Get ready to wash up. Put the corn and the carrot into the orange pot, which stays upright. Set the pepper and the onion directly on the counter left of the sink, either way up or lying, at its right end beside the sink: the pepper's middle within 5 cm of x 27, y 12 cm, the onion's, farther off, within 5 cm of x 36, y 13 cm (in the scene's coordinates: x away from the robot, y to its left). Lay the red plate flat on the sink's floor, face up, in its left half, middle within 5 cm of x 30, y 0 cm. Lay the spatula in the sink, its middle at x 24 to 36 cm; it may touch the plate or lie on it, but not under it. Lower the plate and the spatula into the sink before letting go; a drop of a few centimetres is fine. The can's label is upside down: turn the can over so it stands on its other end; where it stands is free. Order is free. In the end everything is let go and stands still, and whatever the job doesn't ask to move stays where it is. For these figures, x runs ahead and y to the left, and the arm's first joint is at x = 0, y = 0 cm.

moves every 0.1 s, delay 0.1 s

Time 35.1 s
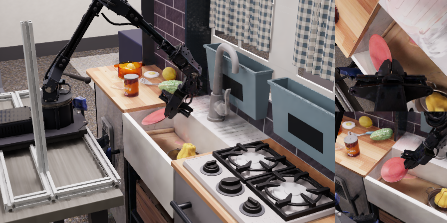C524 R501640556460584536575553459004

R494542494501514518497
R495545496501508513497
R497540498500503506497
R499527500
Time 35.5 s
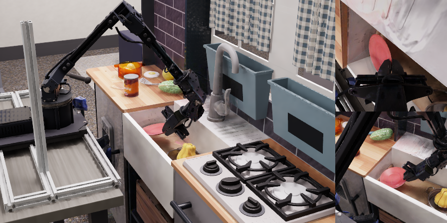C524 R499653555451577542559564451004

R499518501
R500510501501500500518
R501506501501500500518
R500504501501500500512
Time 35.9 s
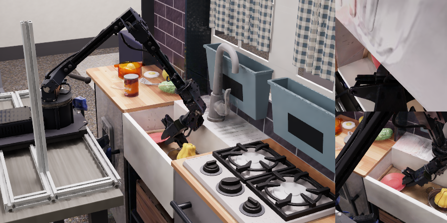C524 R499658555450576542558565450020

R500504501
R500504501
R499504501
R499503500
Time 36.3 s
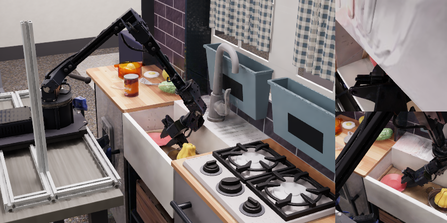C524 R499658555450576542558565451021

hold
hold
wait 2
R506487496500499499500
R511474492499499498500
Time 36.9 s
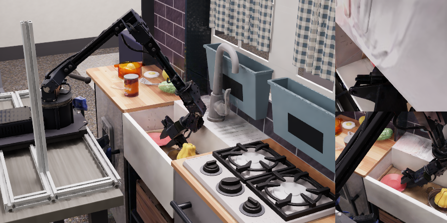C524 R499659555450576542558565451021

R496461510499492495500
R481451529500486493500
R478455537500477489512
R481464540500470484512
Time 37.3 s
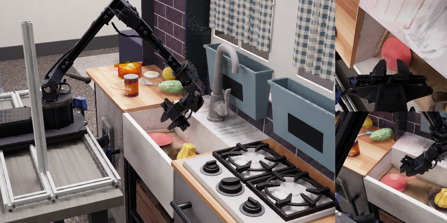C524 R498643562454580537570559461026

R484470537501468482514
R484472535501468483509
R489473538501468482513
R492472541503467480509
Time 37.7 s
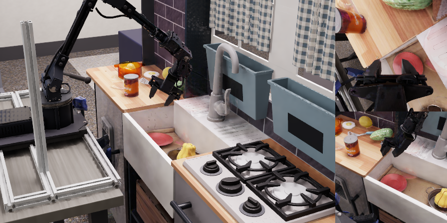C524 R493634574459588522590544492042

R491474543504467481509
R488476542503468482506
R486483544502468483500
R485489545502467484500
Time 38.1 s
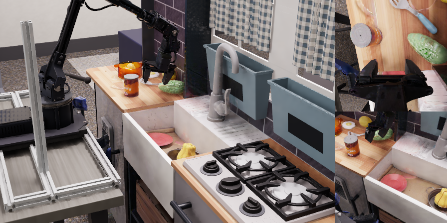C524 R490626589474596512592520534053

R484493548502467485500
R484496550502467486500
R484511550499467487500
R484524549497467488500
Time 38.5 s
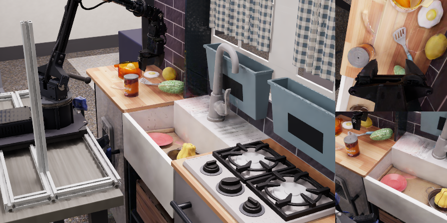C524 R485622610494599508566498575053

R486531532494475493500
R491533516493483495500
R496520506495491497500
R498506501498496499500
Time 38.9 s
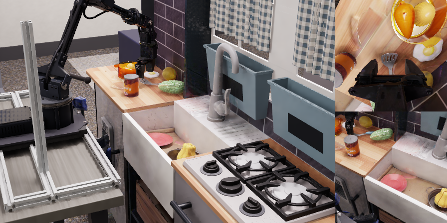C524 R482633619499600502545499589053

hold
hold
hold
R498510497498499499500
R495524493497499501500
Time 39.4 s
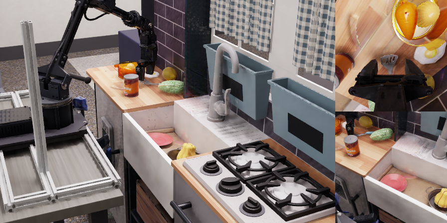C524 R482634619500600501543499590053

R495522494497500501500
R495519495497500502500
R497509498499500501460
R497505499499500500460
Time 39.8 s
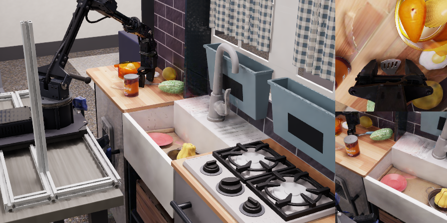C524 R482640618500600500543500590046

R497503498499500500462
R497503498499499500467
R497503499499499501467
R497503498498500501467
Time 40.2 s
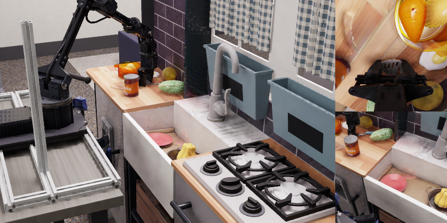C524 R482640619500600500543500590035

R500487507501500499490
R502470515504500497490
R503468505505500496490
R504470490505501496490
R505479489504501497490
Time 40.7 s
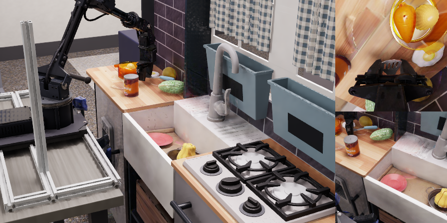C524 R480633619502600503542497591035

R503489497
R505495499
R504495499
R504496499
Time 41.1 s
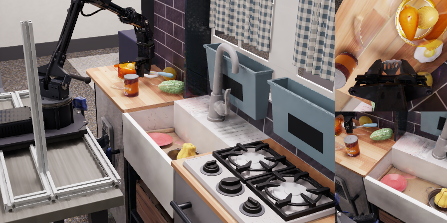C524 R480631618503600504542495591035

R504496499
R504496499
R503497500
hold
hold
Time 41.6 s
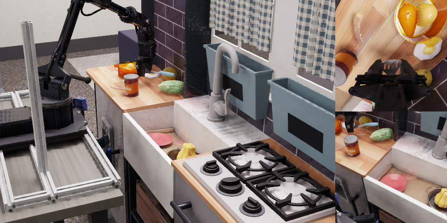C524 R481631618503600505543494590035

hold
R501489485502502498490
R503478470504504497490
R506474452504507495490
R510477442505509494490
R510490436503511496490
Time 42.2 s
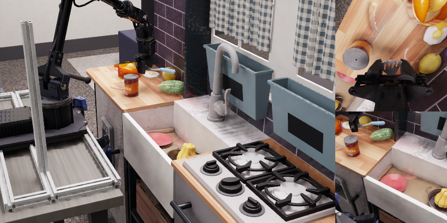C524 R482624605509599509548487587035

R511500435501513497490
R510518438498514500490
R510531441496514503490
R507545449494512506490
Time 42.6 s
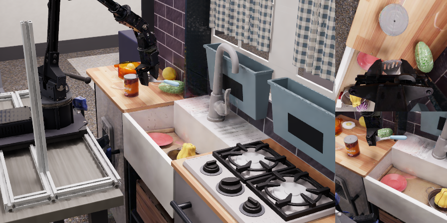C524 R487626580514599509561485578035

R506552458493511508490
R505559473493506509490
R508561484495502507490
R504551493496500505490
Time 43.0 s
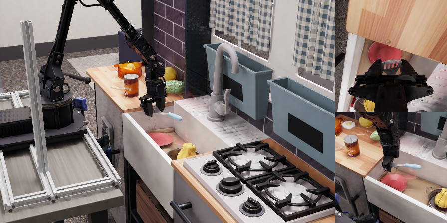C524 R490646567508600500570494571035

R500540496497500504490
R498525499
R499516500500501502490
R500509501500501501515
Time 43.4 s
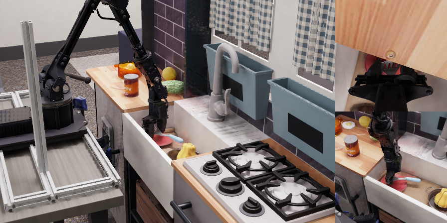C524 R491659565504600497570499572035

R500505500500502501515
R500503501500501500512
R500503501
R499503501
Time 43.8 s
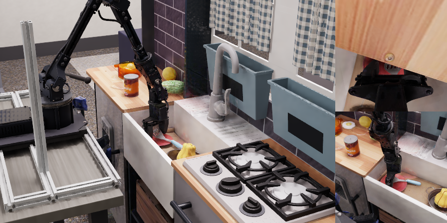C524 R491660565504600497570499572048

R499503500
R500502500
hold
hold
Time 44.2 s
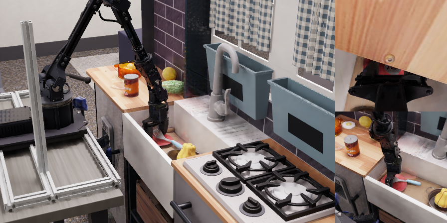C524 R491660565503600497570500571048

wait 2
R496487498
R491474496500500501500
R490456500503498496500
R488445504506497490500
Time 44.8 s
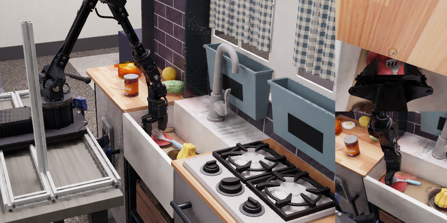C524 R490655564505600498570498571048

R491456505509487483500
R492472505510477479500
R489482505508474478500
R488483504507474478500
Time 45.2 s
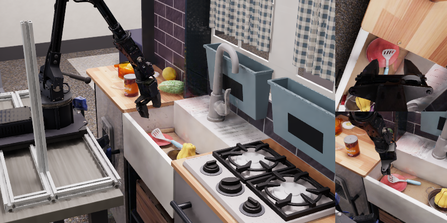C524 R488640566527595513552474581048

R486485506505474479500
R485487506504475479500
R483489507504475479505
R482490508504475479505
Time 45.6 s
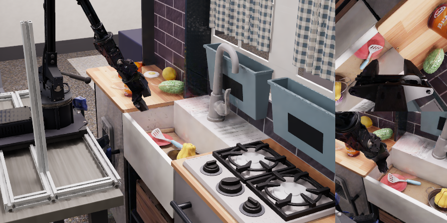C524 R483634569549578538502456590050

R481494509502475479500
R479498509501475480500
R478500511501475480500
R477503512500476480500
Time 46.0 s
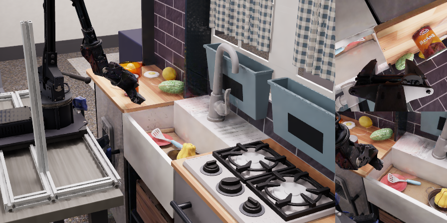C524 R478631573556559558461457581053

R478504514501477479500
R478505515502477479500
R483506519504479477500
R487506523507481475500
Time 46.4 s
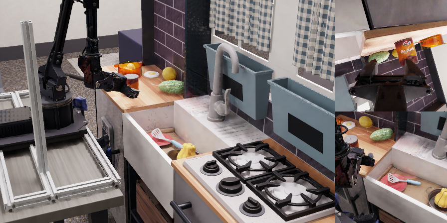C524 R472630580551536578425475561053

R489522521502483479500
R491535519497486482500
R494525510497493492500
R495511503498497499500
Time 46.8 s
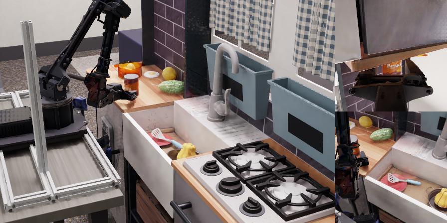C524 R469637588542518589409500542053

R497502500
R497502500
R497502500
R497502500
R498502500
R498502500
hold
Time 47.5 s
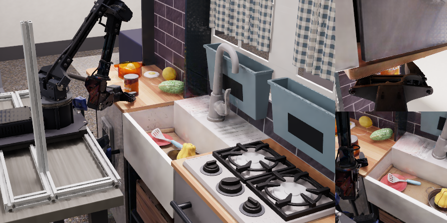C524 R469637589541517589409500542053

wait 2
R504493507503500499500
R509485513505502498500
R511484519507502496500
R513484521509501495500
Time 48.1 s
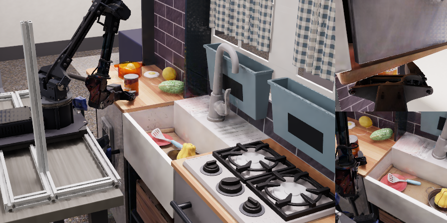C524 R469637592539516591408500540053

R511491518507501496500
R510497513505502498500
R507498507503502499460
R505497501501503499460
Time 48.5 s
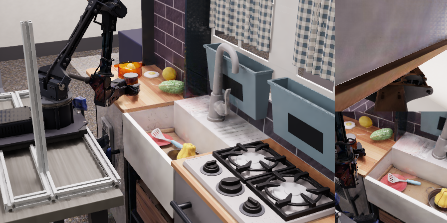C524 R471634598539507592408500539049

R505497499501503499460
R504497500501502500460
R505497499501502500460
R503487497
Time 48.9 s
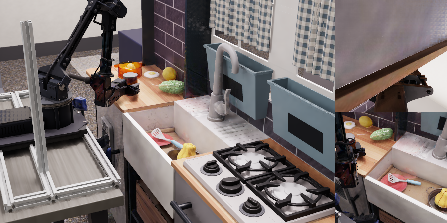C524 R471634598539507592408500539045

R500477495500502500490
R502478495498501493490
R505483496497500486490
R506489496496501485490
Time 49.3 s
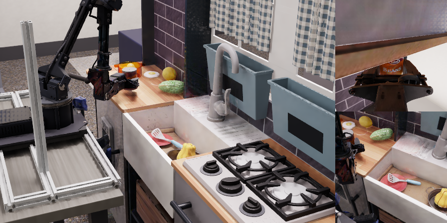C524 R471630598540508591408506539045

R507491494495502486490
R505493496498501491490
R504494497500501497490
R502495498
